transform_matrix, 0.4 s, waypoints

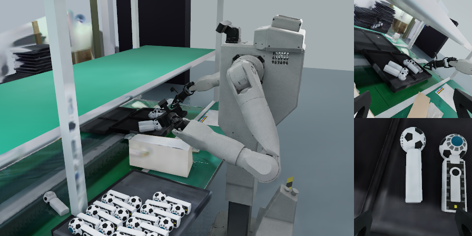R 654 -532 132, 69 15 -71, 21 -98 0, 88. L 387 192 346, 65 -76 4, -66 -55 51, 89. Camera -271 1679 903, 35 -87 -34, -93 -37 0
right matrix: 0.697 0.208 0.686 0.654 0.148 -0.978 0.147 -0.532 0.702 -0.001 -0.712 0.132; gripper: 0.088
left matrix: 0.364 -0.664 0.653 0.387 0.356 -0.549 -0.757 0.192 0.861 0.508 0.036 0.346; gripper: 0.089

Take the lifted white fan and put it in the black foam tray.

right matrix: 0.587 0.210 0.782 0.598 0.128 -0.978 0.167 -0.545 0.799 0.002 -0.601 0.153; gripper: 0.090
left matrix: 0.365 -0.664 0.653 0.387 0.358 -0.547 -0.757 0.192 0.860 0.510 0.038 0.346; gripper: 0.090
